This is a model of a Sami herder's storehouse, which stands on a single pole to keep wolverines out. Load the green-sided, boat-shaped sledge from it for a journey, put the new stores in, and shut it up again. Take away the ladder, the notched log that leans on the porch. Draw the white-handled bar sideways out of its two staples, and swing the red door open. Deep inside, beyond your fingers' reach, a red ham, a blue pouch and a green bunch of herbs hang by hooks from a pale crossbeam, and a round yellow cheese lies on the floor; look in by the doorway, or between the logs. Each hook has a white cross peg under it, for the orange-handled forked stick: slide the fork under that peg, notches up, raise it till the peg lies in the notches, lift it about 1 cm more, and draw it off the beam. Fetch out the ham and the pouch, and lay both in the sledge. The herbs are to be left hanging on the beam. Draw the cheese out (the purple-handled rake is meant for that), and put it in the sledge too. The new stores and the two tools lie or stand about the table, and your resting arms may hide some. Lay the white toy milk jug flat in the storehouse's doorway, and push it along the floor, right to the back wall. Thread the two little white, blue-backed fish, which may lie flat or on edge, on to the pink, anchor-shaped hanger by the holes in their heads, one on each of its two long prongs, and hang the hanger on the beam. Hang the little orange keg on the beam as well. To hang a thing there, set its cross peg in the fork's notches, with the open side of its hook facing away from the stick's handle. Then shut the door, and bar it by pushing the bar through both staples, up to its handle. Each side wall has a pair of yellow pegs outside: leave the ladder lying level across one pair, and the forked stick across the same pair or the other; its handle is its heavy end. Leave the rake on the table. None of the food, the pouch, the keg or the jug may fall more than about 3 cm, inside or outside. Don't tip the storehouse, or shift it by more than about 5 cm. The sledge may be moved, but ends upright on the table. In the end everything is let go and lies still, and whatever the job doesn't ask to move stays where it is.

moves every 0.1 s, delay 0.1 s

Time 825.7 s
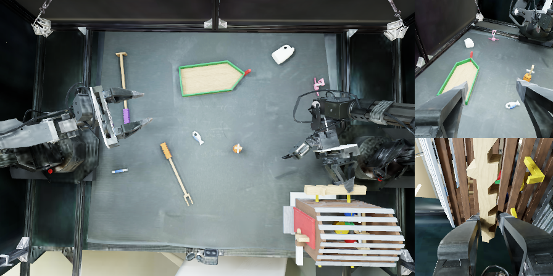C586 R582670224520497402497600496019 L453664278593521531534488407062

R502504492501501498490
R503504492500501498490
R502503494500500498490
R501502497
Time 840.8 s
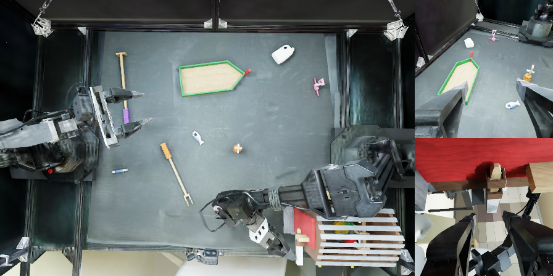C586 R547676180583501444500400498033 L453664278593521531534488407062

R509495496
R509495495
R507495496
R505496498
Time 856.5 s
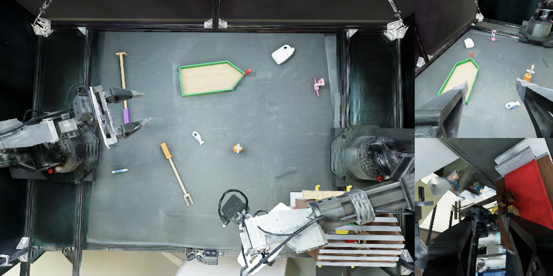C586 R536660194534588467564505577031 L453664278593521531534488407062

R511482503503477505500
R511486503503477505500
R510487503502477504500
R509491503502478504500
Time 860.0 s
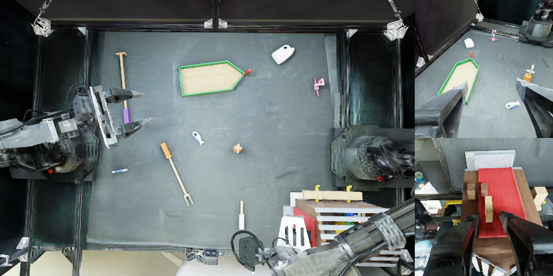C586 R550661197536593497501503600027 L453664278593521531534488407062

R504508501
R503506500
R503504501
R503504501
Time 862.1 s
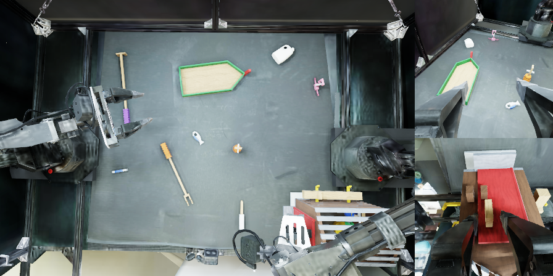C586 R551663197537593497501502600022 L453664278593521531534488407062

R500501500500500500490
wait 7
R499501500501502500500
R498501501501505500500
R496501502500510501500
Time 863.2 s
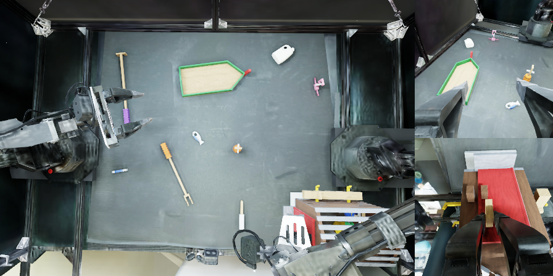C586 R551663197537593497501503600009 L453664278593521531534488407062

R493501502500515502500
R491501504500519502500
R490502505501521503500
R491502506501523503500
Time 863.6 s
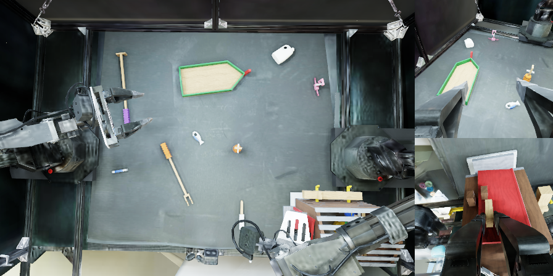C586 R549663197533594492518502598009 L453664278593521531534488407062

R490501506501524503500
R491501507501524503500
R491501508501524503500
R492501509502524503500
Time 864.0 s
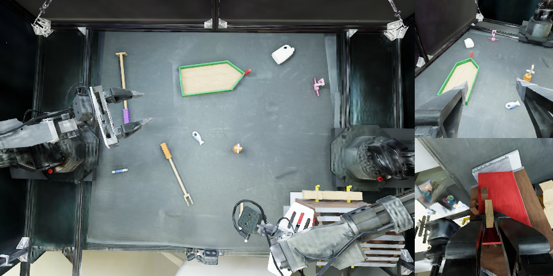C586 R546664199526595485544502590009 L453664278593521531534488407062

R492501509502524502500
R493501510502523502500
R493501511502523502500
R494501511503524502500
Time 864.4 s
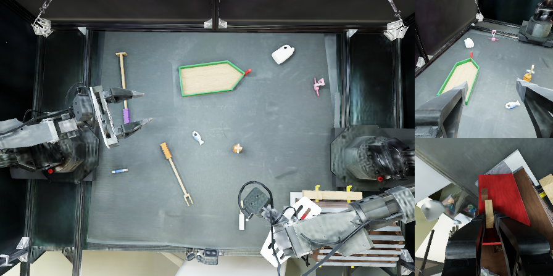C586 R544664202518596481567502574009 L453664278593521531534488407062

R495501512503524502500
R496501512503523502500
R497501512503523502500
R498501512503523501500
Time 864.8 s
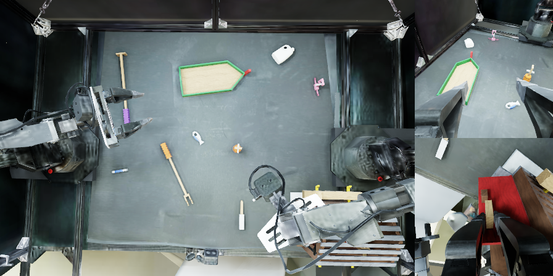C586 R542664205509598480585503552009 L453664278593521531534488407062

R499501513504523501500
R499501513504524501500
R500501513504523500500
R501501512503523500500
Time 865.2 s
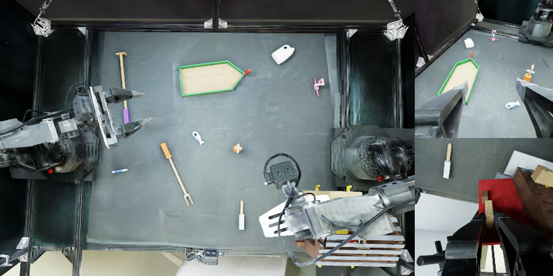C586 R541664208502598483596503527009 L453664278593521531534488407062

R502501512503523500500
R502501512504523500500
R503501512504523499500
R505501511504523499500
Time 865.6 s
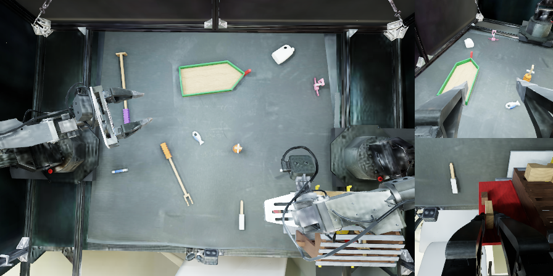C586 R541664212497599487600503499009 L453664278593521531534488407062

R505501511504523499500
R506501510504522499500
R506501509503520498500
R504501506503514498500
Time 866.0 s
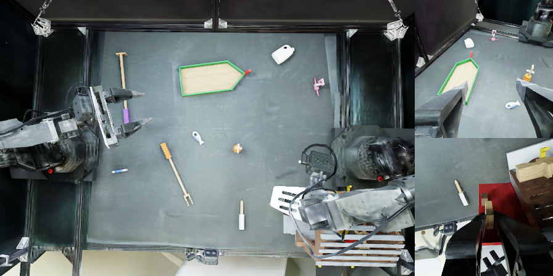C586 R542664216495600492596503471009 L453664278593521531534488407062

R505502506503513498500
R505501506503515498500
R505501505502512498500
R505501505502512498500
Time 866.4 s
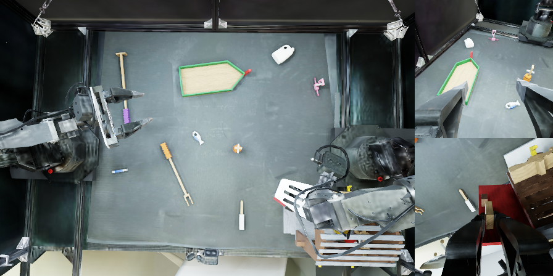C586 R543664218495600495589502455009 L453664278593521531534488407062

R506501505503514498500
R504501504503510498500
R503501502502505498500
R501502501
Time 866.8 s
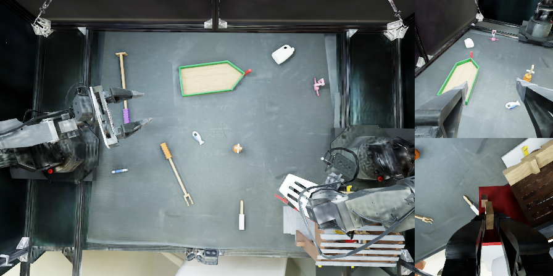C586 R545664219496600498583502444009 L453664278593521531534488407062

hold
hold
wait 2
R501501500501500499510 L503499497
R500501500501500500510 L505499495500501499500
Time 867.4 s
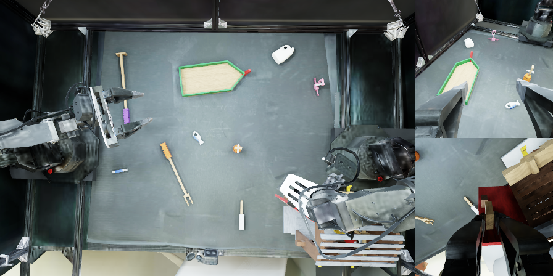C586 R545664219496600498582502443010 L453664278593521531534488407062

R500501500500500500507 L513498486500502499500
L518497480501503498500
R499497501 L525496471500504497500
R498494501 L528496469499503496500
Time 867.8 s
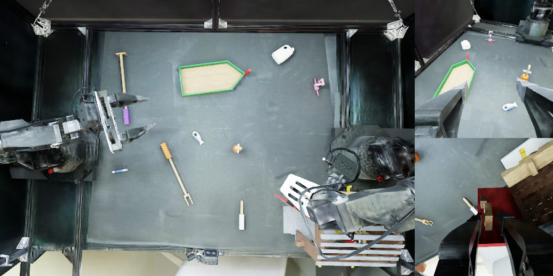C586 R545664219497600499582502443018 L457664274594520529531491405062

R497493501 L523496476499502496500
R495487501 L523497476500502497500
R494482502 L526497475501502497500
R493479503 L529497468502504496500
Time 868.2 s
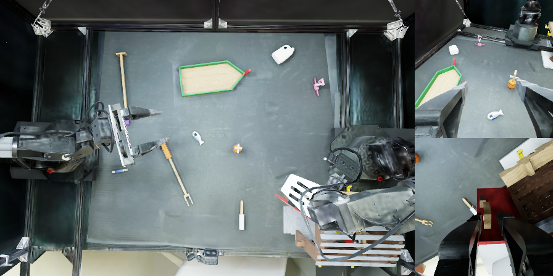C586 R546662219498600499582502443018 L466664265595517526528490405062

R491476504 L529498466502504496500
R488473505 L529499467502504496500
R487472505 L530499466502504496500
R486476506498498500500 L530501467502504496500
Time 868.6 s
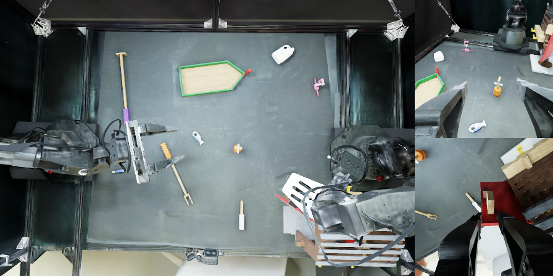C586 R544655220497600499582502443018 L476665254597513522524491403062

R486481506497495500500 L529501466502504496500
R486484506496493500500 L529501466502504496500
R489489505497496500500 L518499477501503497500
R490493505495494500500 L518500478501503497500
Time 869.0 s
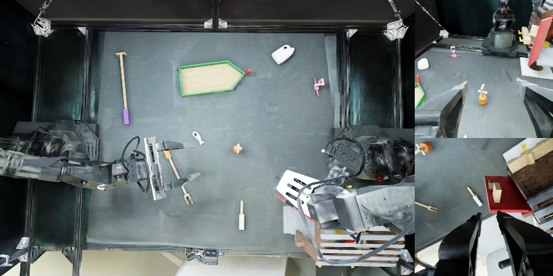C586 R541649222498600496586500449018 L486667244598509519519493402062

R489495505494490500500 L522502475501503497500
R487496507493489501500 L525503469501504496500
R487496508492488500500 L526503466501505496500
R486496508492487500500 L527504466501505496500
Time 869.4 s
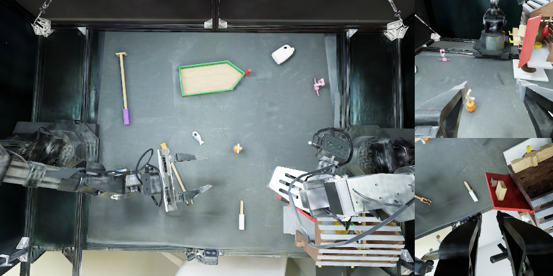C586 R538647223499599489592496461018 L494669236599507516516495401062

R488497508493489500500 L523502471501504496500
R487497507492488501500 L523503470501504496500
R486498508491486500500 L524503469501504495500
R488499507493490500500 L519501474501504496500
